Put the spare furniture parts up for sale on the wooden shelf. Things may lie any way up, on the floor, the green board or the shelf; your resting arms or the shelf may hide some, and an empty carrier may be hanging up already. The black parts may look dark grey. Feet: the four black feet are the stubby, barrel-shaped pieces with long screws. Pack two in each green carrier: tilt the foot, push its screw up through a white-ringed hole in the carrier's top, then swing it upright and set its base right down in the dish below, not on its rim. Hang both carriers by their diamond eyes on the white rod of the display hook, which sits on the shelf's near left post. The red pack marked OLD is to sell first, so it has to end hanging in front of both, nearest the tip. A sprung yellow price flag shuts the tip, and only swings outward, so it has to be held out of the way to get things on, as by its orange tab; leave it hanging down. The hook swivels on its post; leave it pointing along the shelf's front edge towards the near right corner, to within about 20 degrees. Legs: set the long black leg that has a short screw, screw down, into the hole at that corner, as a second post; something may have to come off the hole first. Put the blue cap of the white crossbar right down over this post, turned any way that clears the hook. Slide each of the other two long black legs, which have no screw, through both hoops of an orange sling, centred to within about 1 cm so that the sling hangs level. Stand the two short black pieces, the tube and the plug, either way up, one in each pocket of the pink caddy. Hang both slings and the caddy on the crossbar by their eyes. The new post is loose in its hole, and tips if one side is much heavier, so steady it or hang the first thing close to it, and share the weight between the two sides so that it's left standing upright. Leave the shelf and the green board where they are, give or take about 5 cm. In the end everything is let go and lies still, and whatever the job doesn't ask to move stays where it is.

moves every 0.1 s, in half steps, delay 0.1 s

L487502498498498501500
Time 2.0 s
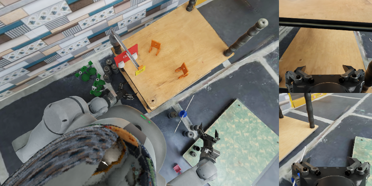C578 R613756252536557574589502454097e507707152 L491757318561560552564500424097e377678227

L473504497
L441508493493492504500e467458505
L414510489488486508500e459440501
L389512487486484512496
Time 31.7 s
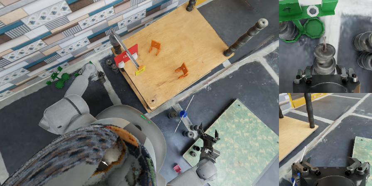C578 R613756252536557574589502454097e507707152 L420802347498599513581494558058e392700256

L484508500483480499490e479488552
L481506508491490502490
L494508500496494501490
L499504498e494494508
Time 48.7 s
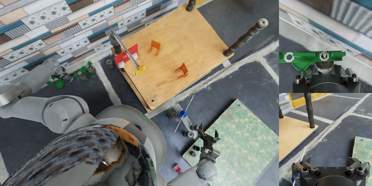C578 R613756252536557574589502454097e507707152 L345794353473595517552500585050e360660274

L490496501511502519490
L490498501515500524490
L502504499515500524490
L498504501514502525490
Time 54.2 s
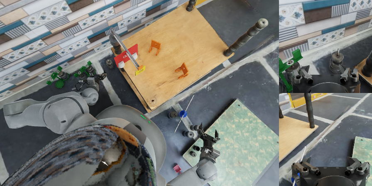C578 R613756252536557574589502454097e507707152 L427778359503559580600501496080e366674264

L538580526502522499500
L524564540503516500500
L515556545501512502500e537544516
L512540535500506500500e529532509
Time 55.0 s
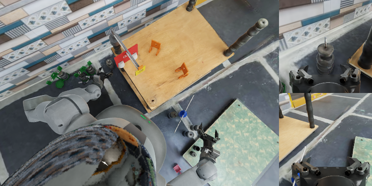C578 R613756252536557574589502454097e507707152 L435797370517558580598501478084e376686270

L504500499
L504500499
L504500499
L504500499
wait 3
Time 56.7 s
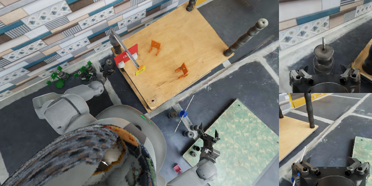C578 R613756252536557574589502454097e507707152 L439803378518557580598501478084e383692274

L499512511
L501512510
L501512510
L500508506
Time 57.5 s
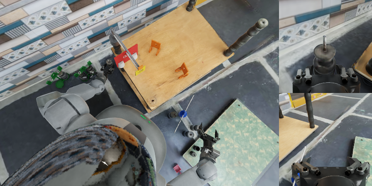C578 R613756252536557574589502454097e507707152 L440806381518557580597501478057e385694276

L497500500500500500460
L499500498500500500460
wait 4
L497488500
L498476501
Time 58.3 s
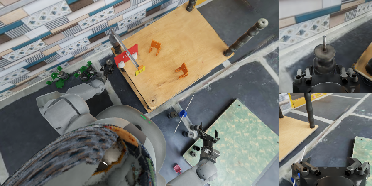C578 R613756252536557574589502454097e507707152 L440806381518557580598500478057e385694276

L496468495493498498490
L494464487488496495490
L485458458482496492490
L475456431478494490490
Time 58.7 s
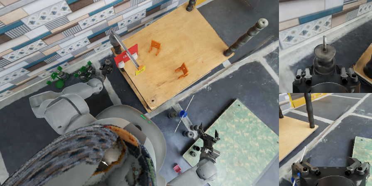C578 R613756252536557574589502454097e507707152 L437801377517563576598497480057e378688275

L462456406474494488490
L459456393470494486490
L447462390470494489490e440408454
L446464394472494489490e450410451
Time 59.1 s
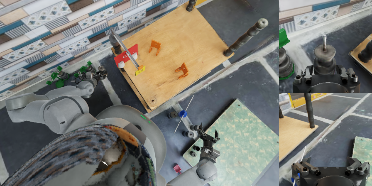C578 R613756252536557574589502454097e507707152 L427794357519576562598486488057e365671269

L431474395470494489490
L424480399468496490490
L412484412469494492490
L404490416468492493490e481426472
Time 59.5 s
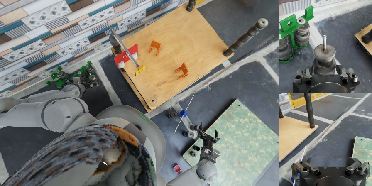C578 R613756252536557574589502454097e507707152 L412790334523587544597476497057e356652261

L392498427471490494490e489442472
L382504436474486494490
L372512449478480493490
L370518462482476489490
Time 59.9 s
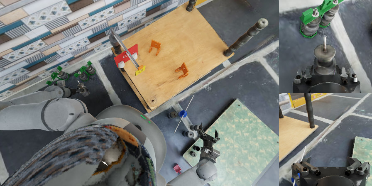C578 R613756252536557574589502454097e507707152 L392790318526593527595470510057e354641257

L371526482488472489490
L374530497492468491490
L391536517498470491490
L397542528499472493490
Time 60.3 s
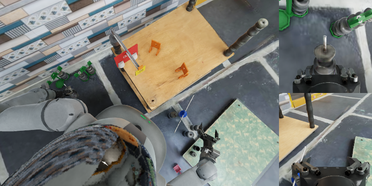C578 R613756252536557574589502454097e507707152 L371794315530592524588463529057e354643256

L420538532500478494490
L432532532500484497490
L458522525502492499490
L472514519502494499490
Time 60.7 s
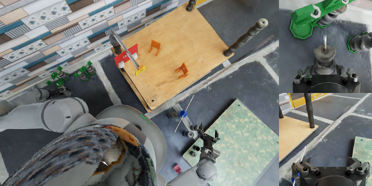C578 R613756252536557574589502454097e507707152 L355802321531590529581459542057e357655259

L488506508
L495502504e499496514
Le498494513
hold
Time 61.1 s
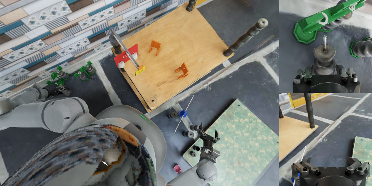C578 R613756252536557574589502454097e507707152 L352803323531590530579458544057e358658261

hold
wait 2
L488500510
L477500517500502500490
L471502522
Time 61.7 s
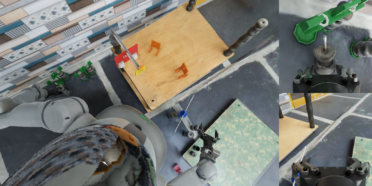C578 R613756252536557574589502454097e507707152 L351803324531590530579458544057e358658263

L471502522501502502490
L475502516507500508490
L479502513510500515490e495486497
L491502511513500515490e494484490
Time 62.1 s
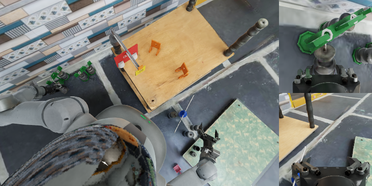C578 R613756252536557574589502454097e507707152 L345803328527590533582460542057e359660265

L497502508513502515490
L493500511512500514490
L492498512510500512490
L490496516512500511490
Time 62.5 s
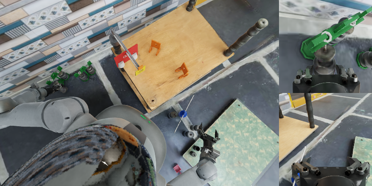C578 R613756252536557574589502454097e507707152 L342804330517589542586466538057e358657262

L490494513511500509490
L486490512509500511490
L487488516509500511490
L487494516514500517490
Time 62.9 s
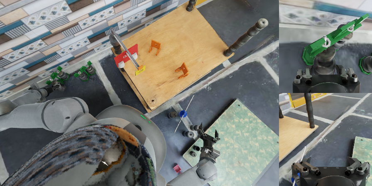C578 R613756252536557574589502454097e507707152 L339802333510587548589470536057e358657260

L487500516518500521490
L492506512518500521490
L495506515520502523490
L493506514521500521490
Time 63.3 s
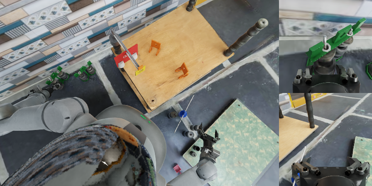C578 R613756252536557574589502454097e507707152 L335801337496580560593481532057e359660256

L492506512521500521490
L494506505512500514490
L493504504509500511490
L488500510514500517490
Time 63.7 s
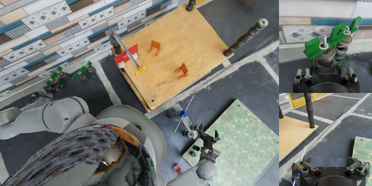C578 R613756252536557574589502454097e507707152 L334802339487571569595489529057e362666252

L492504507513498515490
L491506505512498514490
L488502510514500517490
L490504506512500516490e528542484
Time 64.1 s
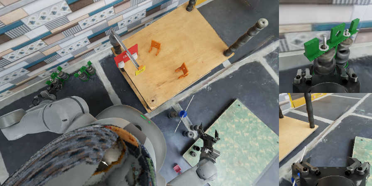C578 R613756252536557574589502454097e507707152 L332802341479562576596497529057e365672251

L494506500505498509490e518526484
L493498501
L495496507
L497498505
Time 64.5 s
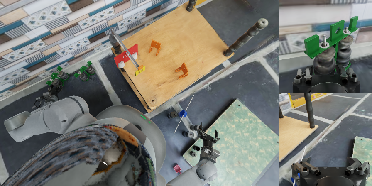C578 R613756252536557574589502454097e507707152 L331803340476558578596501529057e368676249

L497496505
L498496504
L500498506
L500498506
L498498504
L498498504
L498498504
L500498506
L500498506
L500498503
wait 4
L500498500499500498490
L500500500
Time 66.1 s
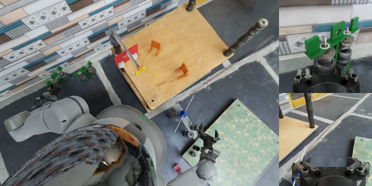C578 R613756252536557574589502454097e507707152 L331802341475558578596501529057e368676249

L500504500
L501508502
L500510500
L500512497e514516488
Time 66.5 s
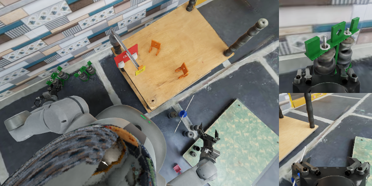C578 R613756252536557574589502454097e507707152 L330803342476558578596501529057e369677249

L502512496e514516485
L499506496500498500514
L500502500500500500508
L500502500499500498506
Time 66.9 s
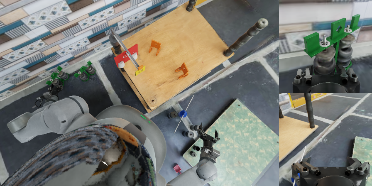C578 R613756252536557574589502454097e507707152 L330804341476558578596501530061e370679248

hold
hold
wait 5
L504492489
L507486478
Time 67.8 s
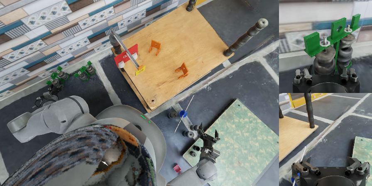C578 R613756252536557574589502454097e507707152 L330804341476559577596500530065e370679248

L514472461501502502500
L522462449503504500500
L536452453504512499500
L551446464506516498500e498460436
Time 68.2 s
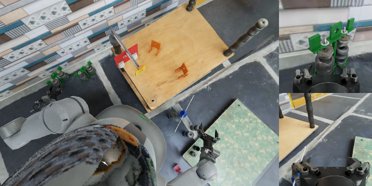C578 R613756252536557574589502454097e507707152 L333798333478558579596501527065e367671240

L578432480510522497500e503456429
L595418487512522495500
L608410500512524495500
L612412504513526494500e506452445
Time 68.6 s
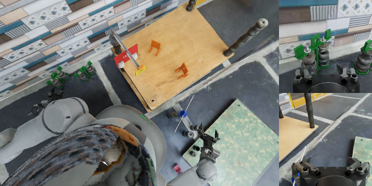C578 R613756252536557574589502454097e507707152 L348783328491553584599498512065e366661229

L614412507513524494500e515464440
L606410509515522495500
L608406513515524495493
L608408510513524494493
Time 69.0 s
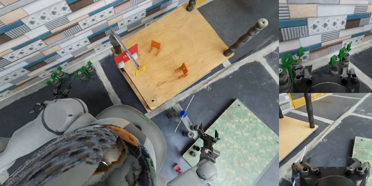C578 R613756252536557574589502454097e507707152 L371765329508545589600495493064e367651220

L607406505513524494492e513462463
L607404505515524495495e517468459
L600402503516524494494
L602400502515526493495
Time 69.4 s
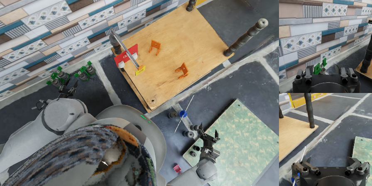C578 R613756252536557574589502454097e507707152 L389749330523538590597494478056e368643215

L599402499515526493494
L604398498516526494495e510468481
L602400496516526494494e511472480
L600400496515526493500
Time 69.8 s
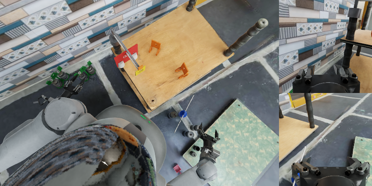C578 R613756252536557574589502454097e507707152 L413727329544525586590493456049e368634212

L601400495516528494494
L604400492516528494500
L604404492516530494494e503486495
L607404493516530494500e502496496
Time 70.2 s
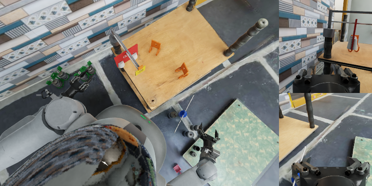C578 R613756252536557574589502454097e507707152 L433707328561515578579495439043e368628213

L602410499516528494500
L607414498516530494500
L590434504515528495500
L577450510512524495500e488552523
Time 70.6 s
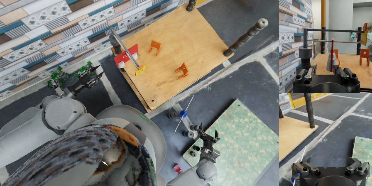C578 R613756252536557574589502454097e507707152 L454690327577505564564499423040e366629216

L551474514509516498500e498556510
L531484515507508496500
L515496505
hold
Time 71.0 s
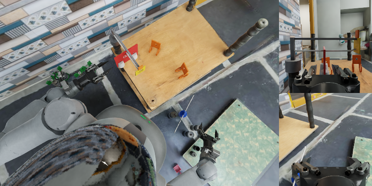C578 R613756252536557574589502454097e507707152 L464685330583500556556502417040e364637220

hold
hold
L520502514
L536502524
L541494523
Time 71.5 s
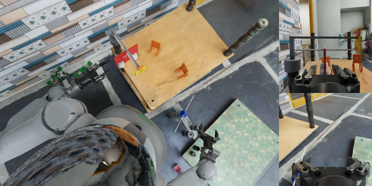C578 R613756252536557574589502454097e507707152 L466686332583500556556503417040e364640221

L534494518
L520496511e504528505
L518496508e506524500
L516496510
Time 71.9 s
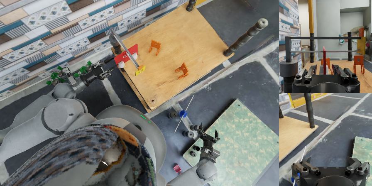C578 R613756252536557574589502454097e507707152 L472686335583500556556503417040e363647225

L516496510
L515496508
L515498508
L515496508
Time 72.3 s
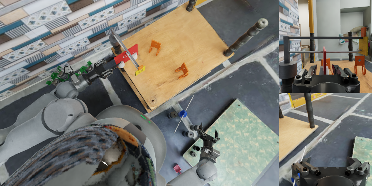C578 R613756252536557574589502454097e507707152 L474686337583500556556503417040e363650226

L515496508
L511496504
L506498500500500500460
L503498500500500500460
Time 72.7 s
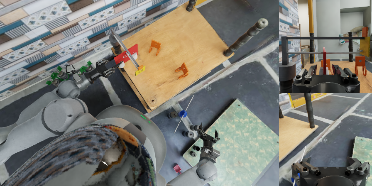C578 R613756252536557574589502454097e507707152 L477686338583500556556503417034e363652228

L501498502500500500472
L501498502500500500492
L501498502500500500494
L501498502502500499494
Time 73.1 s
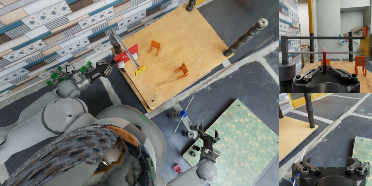C578 R613756252536557574589502454097e507707152 L477686338583500556556502417006e363652228

L500498500502500499494
hold
hold
hold
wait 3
